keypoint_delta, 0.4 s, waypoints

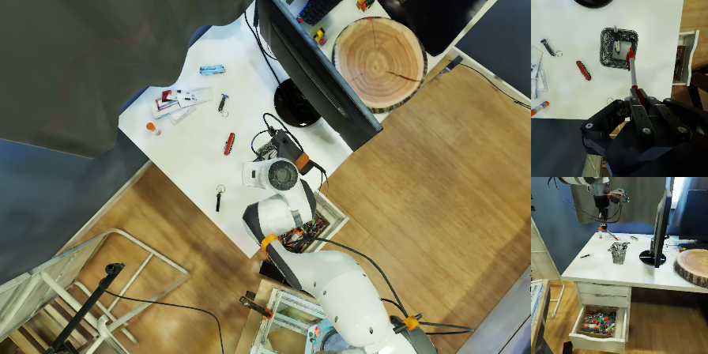R 8 1216 135, -10 99 12, 68 15 -72, 10. Camera 1474, 0 99 10, 100 0 0

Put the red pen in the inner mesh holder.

R530508581463494438443486447
